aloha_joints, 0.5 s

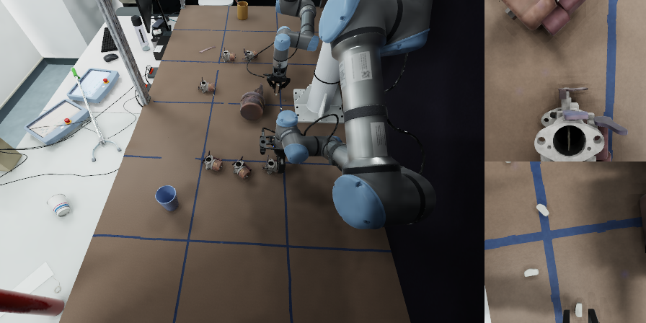R joints 11 -62 107 -90 98 1, 222 -91 32, 0 0 -100, 99 -15 0, 21. L joints -20 -75 -117 -123 -103 -77, 231 436 33, 0 0 -100, 1 -100 0, 88. Camera 364 1093 1017, 3 -56 -83, -100 -4 -1
[-0.344, -1.302, -2.036, -2.150, -1.805, -1.348, 0.99, 0.185, -1.082, 1.863, -1.572, 1.706, 0.009, 0.24]

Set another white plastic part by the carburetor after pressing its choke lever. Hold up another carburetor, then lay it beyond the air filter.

[-0.339, -1.312, -2.017, -2.160, -1.802, -1.351, 1.00, 0.183, -1.084, 1.846, -1.555, 1.705, 0.011, 0.23]
